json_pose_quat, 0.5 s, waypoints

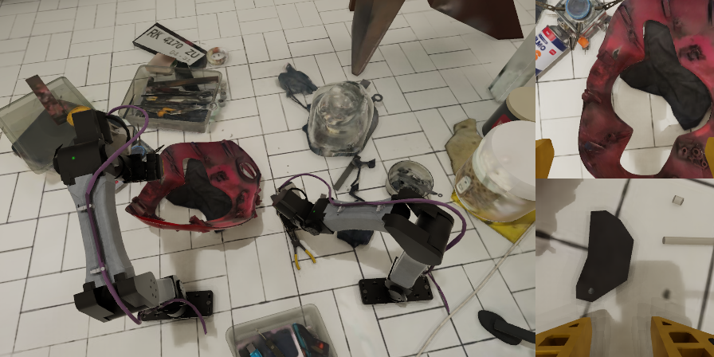R 254 -36 42, 53 17 -83, 40 -92 7, 34. L 274 359 310, 46 1 -89, 3 -100 0, 93. Camera -164 49 984, 50 -2 -87, -7 -100 -2
{"right": {"position": [0.254, -0.036, 0.042], "rotation": [0.027, -0.935, -0.203, -0.290], "gripper": 0.034}, "left": {"position": [0.274, 0.359, 0.310], "rotation": [0.003, -0.971, -0.016, -0.239], "gripper": 0.093}}

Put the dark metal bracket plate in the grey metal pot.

{"right": {"position": [0.263, -0.025, 0.043], "rotation": [0.058, -0.926, -0.209, -0.309], "gripper": 0.033}}
